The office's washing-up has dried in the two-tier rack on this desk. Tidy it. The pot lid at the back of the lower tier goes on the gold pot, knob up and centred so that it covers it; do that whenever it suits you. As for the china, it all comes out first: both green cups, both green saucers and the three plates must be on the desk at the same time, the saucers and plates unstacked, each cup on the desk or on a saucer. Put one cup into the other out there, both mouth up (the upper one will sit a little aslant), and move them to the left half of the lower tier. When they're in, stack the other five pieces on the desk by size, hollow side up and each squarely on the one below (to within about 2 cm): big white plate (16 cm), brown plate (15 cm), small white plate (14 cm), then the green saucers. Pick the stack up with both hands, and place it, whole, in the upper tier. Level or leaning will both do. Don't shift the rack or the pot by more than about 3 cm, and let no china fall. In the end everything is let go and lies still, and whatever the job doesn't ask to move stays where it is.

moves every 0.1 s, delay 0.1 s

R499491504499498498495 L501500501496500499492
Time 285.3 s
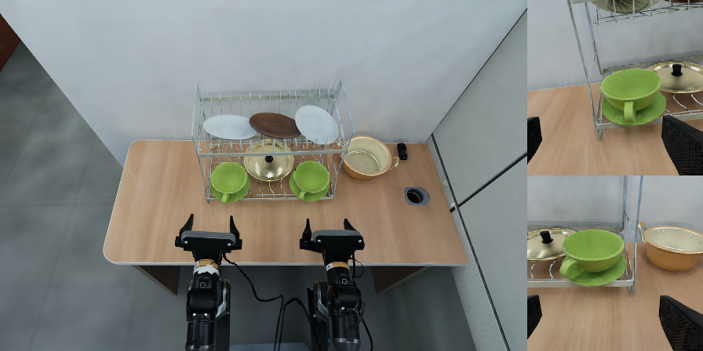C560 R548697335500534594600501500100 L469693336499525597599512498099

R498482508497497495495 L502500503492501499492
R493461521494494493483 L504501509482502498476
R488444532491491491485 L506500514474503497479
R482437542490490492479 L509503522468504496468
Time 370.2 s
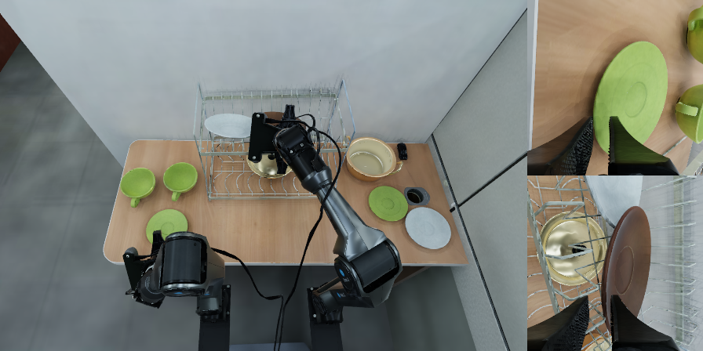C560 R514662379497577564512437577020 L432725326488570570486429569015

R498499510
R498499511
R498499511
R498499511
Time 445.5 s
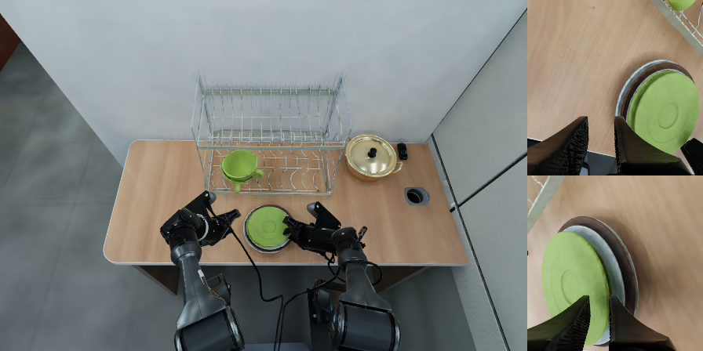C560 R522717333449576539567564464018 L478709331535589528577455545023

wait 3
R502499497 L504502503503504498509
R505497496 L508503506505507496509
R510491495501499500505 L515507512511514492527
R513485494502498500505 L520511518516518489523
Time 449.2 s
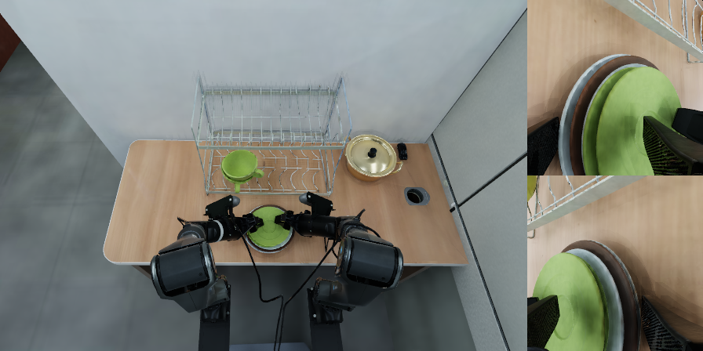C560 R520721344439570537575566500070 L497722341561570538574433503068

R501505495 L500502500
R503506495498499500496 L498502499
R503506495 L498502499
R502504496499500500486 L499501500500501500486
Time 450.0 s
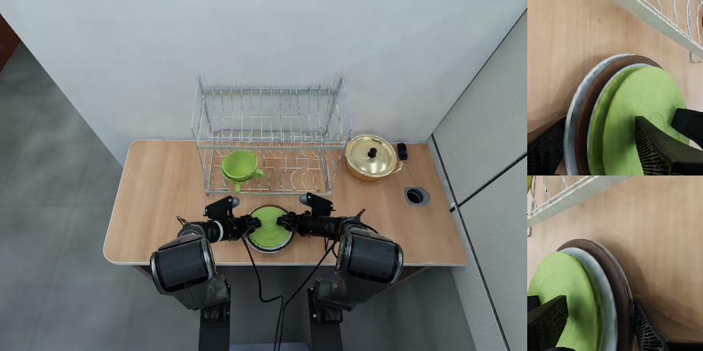C560 R521723344439571536576565500055 L496723341560570538575434503056

R500502496 L502499499
R500502496499500501484 L502499499500501500484
R500501496499500501484 L502499499500501500484
R500498497500500500486 L500497500501500500485
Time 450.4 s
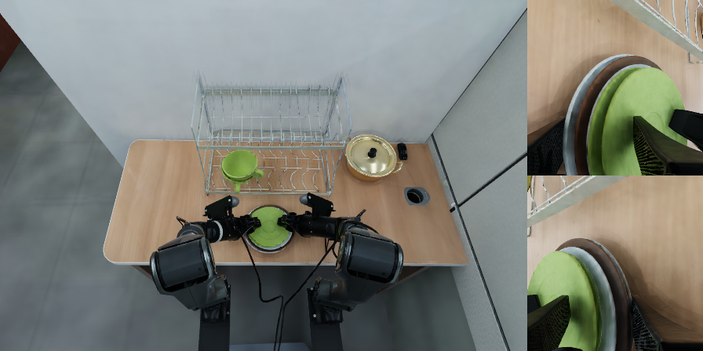C560 R521723344439570536575566500051 L496723341561569538574433504052

R499494498501500500487 L500493501502500501486
R499485499503500500487 L500484502504500501486
R499477501505500500490 L500476503506501500490
R499474504506499501490 L500473505508501500490
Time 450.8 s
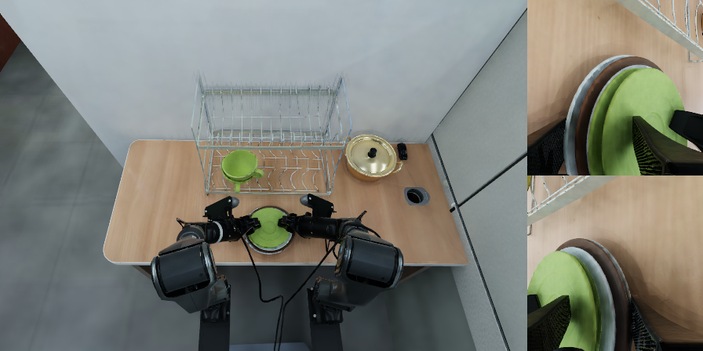C560 R521722343439571536576565499051 L496723340561570538574433505051

R498474505507499501490 L500474507508501501490
R498480506506499501490 L500479508507501501490
R498485506505499500490 L500484508506502501490
R498488506505499500490 L500488508506502500490
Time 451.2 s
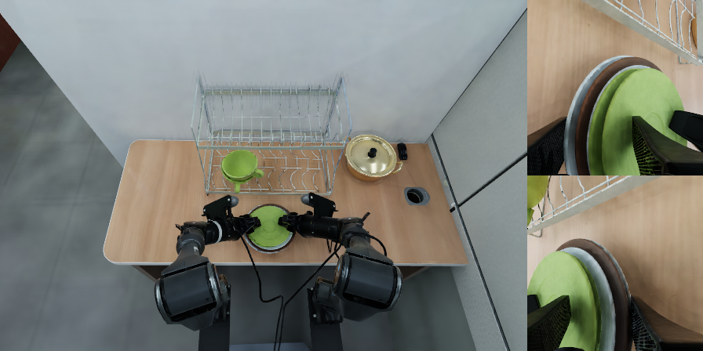C560 R521717342439570538575566500050 L496718339560569540574433503051

R499489507505499500490 L500489509506501500490
R499489507505499500490 L500489509506501501490
R499490507505499500490 L500489509506501501490
R499491506504499500490 L500491508505501501490
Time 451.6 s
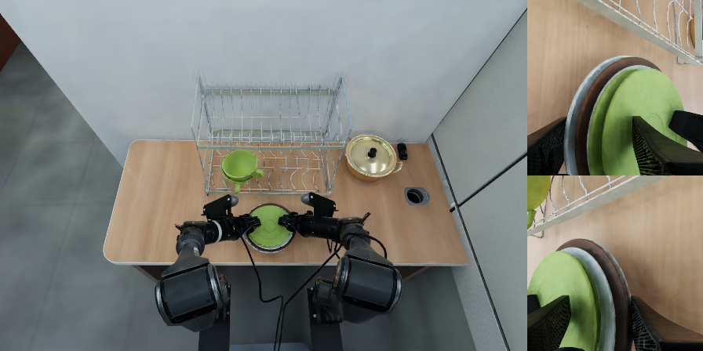C560 R521716342439569539576566501050 L496717340561569540574433502051

R499494504 L500494505504501501490
R499497502 L500497503
L500499502
hold
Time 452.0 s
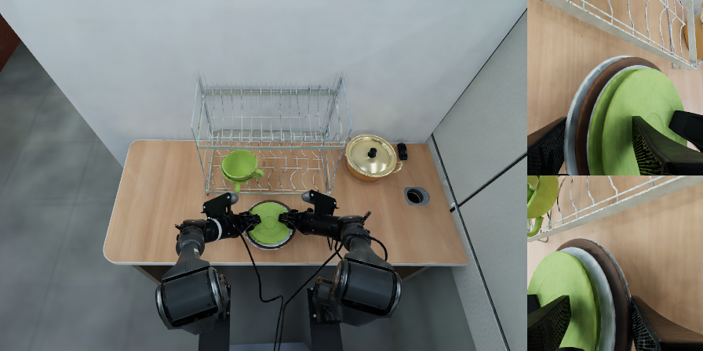C560 R521714344439568541576565503050 L496715341561567542574433501051

hold
hold
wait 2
R499496501 L500495501
R499491502501499500490 L500491502502501500490
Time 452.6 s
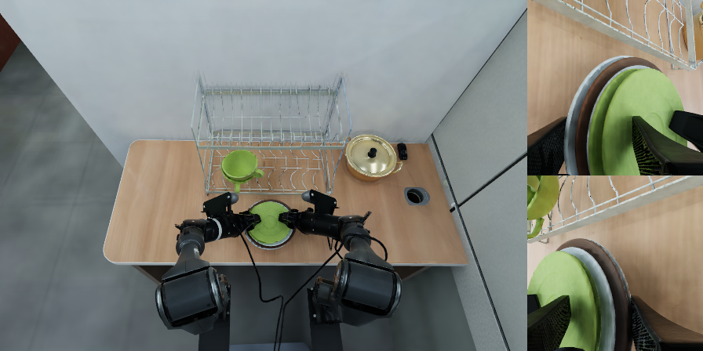C560 R521714344439568541575566503050 L496715342561567543574433500051

R500478505504499501490 L500479505503501500490
R500469506505499501490 L501469506504501500490
R501458508507499501490 L501458508506501500490
R501452509508499500490 L502453509507501500490
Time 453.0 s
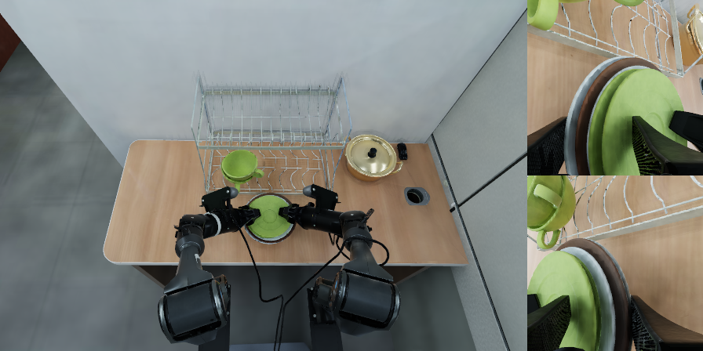C560 R521706346439565545575566506050 L496707344560565547575434495051

R502449509508499499490 L502449509507501500490
R502447509509500499490 L502448509507500500490
R502447509509499499490 L502448509508500500490
R503448510509499499490 L502449510508500500490
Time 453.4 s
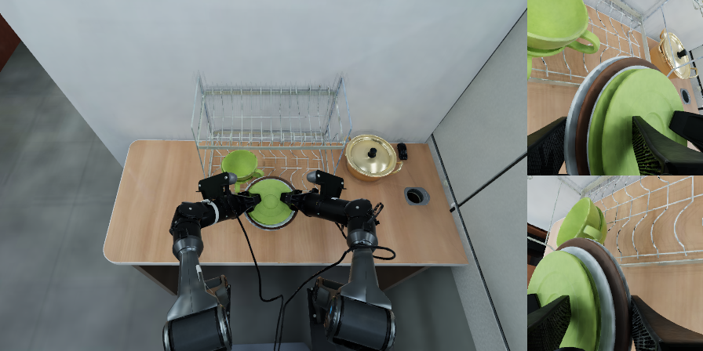C560 R521689350439560551575565513050 L496690349560560553575435488051

R503448513509499499490 L501449513508500500490
R502448514509500499490 L501448515508500500490
R502448518508500499490 L500449519507500500490
R502449522507501499490 L500450522505500500490
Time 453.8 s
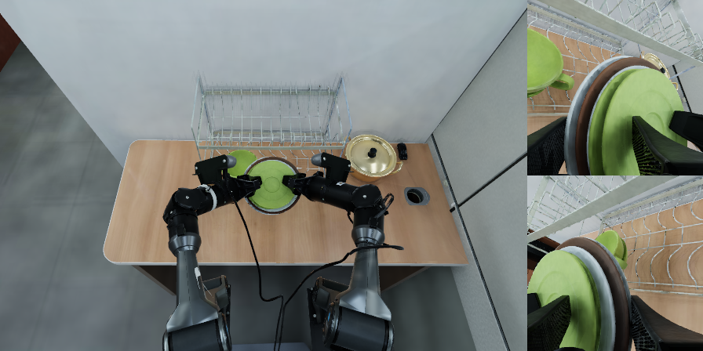C560 R522672355438555556574564519050 L497672353561554558575437481051

R502453528506501499490 L499454528504500500490
R501458533504500499490 L499458533
R501463540503500499490 L498464539501500500490
R501467544 L498468543
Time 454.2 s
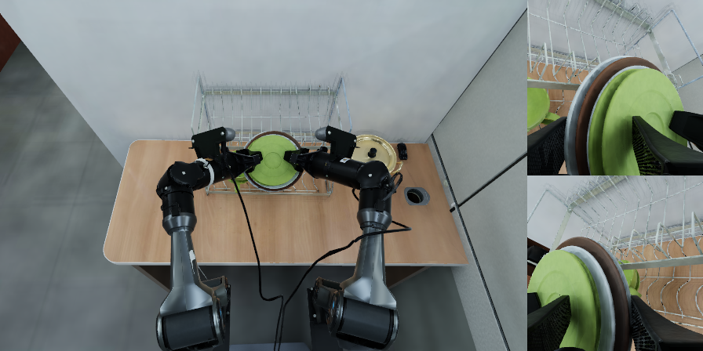C560 R522658362439552560574563522050 L497658361561551560575438476051

R501473545 L498475544
R502478544502501498490 L498479544
R502484536502501498490 L498485536
R502487537503501498490 L498489537500499499490
